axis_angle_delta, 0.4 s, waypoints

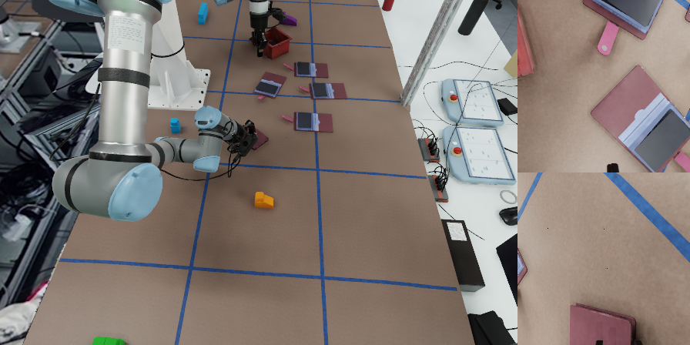R 339 -309 25, 39 42 -82, -56 -60 -57, 31. L 352 129 109, 5 -23 -97, 42 -88 23, 0. Camera 407 -1153 1001, -2 59 -81, 100 6 1

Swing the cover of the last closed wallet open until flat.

right position: 1.0 0.9 1.0; rotation: 0.49 0.12 -0.86 0.3; gripper: 3.1
left position: 0.2 3.5 0.0; rotation: 0.72 0.17 0.67 3.9; gripper: 0.0
